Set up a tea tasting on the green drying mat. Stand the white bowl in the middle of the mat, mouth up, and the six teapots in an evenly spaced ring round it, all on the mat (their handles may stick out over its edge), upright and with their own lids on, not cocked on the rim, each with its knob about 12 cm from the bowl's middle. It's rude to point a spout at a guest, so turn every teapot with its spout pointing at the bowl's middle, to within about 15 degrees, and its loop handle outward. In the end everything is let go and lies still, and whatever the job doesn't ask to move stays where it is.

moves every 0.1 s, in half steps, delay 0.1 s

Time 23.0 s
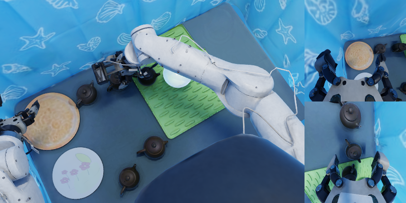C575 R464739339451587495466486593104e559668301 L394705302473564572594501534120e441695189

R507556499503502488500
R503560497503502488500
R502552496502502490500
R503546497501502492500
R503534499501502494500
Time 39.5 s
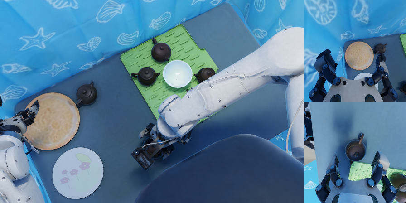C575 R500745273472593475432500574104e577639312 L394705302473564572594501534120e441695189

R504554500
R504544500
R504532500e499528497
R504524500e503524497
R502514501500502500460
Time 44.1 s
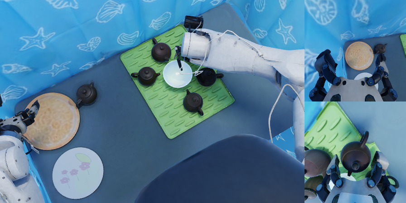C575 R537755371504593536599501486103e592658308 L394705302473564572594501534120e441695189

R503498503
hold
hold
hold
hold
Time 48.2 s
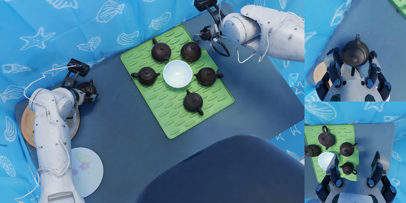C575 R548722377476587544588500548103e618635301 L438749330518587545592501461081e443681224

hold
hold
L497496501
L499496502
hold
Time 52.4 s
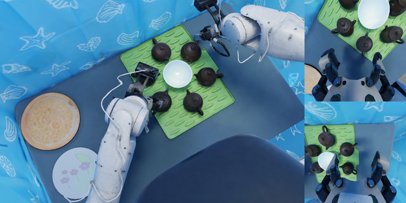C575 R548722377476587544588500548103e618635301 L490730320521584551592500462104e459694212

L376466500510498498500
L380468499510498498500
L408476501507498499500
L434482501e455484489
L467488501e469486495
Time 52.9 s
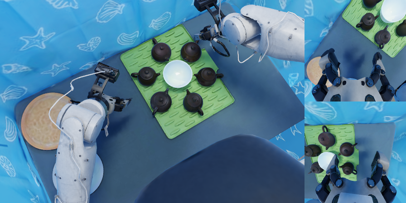C575 R548722377476587544588500548103e618635301 L467724319523580556593499462104e446692207

L482496501
hold
hold
hold
hold
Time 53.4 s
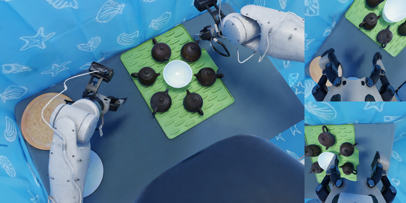C575 R548722377476587544588500548103e618635301 L464723319522580556593500463104e443691207

hold
hold
hold
hold
hold
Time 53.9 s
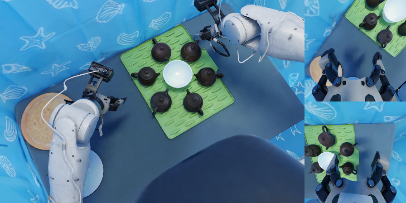C575 R548722377476587544588500548103e618635301 L464723320522580556593500463104e443691207

hold
hold
hold
hold
hold
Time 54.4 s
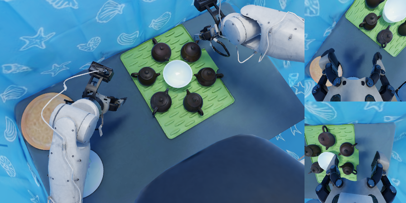C575 R548722377476587544588500548103e618635301 L464723320522580556593500463104e443691207

done
